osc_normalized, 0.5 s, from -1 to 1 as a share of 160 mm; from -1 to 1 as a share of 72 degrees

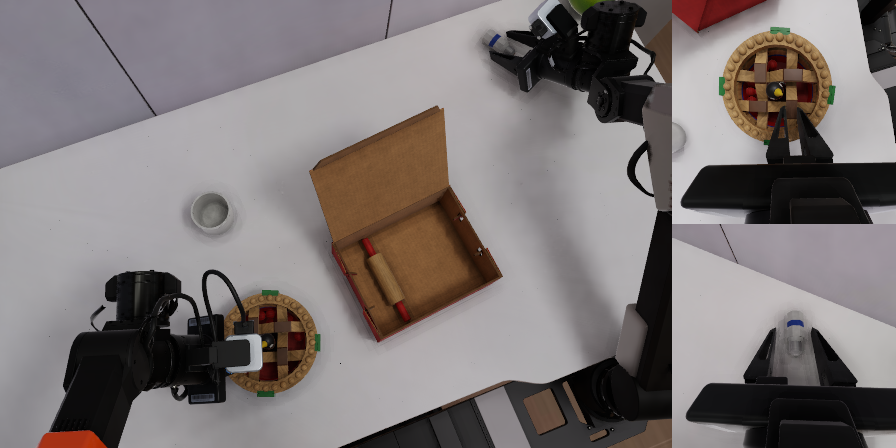R 558 -393 18, 78 38 -50, 44 -90 1, 45. L 234 157 56, -16 -51 -85, -96 29 0, 13. Camera 171 51 843, 24 -9 -97, -36 -93 0

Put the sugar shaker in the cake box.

[0.017, 0.000, -0.002, 0.000, -0.003, -0.004, 1.00, 0.000, 0.000, 0.000, 0.000, 0.000, 0.000, 1.00]
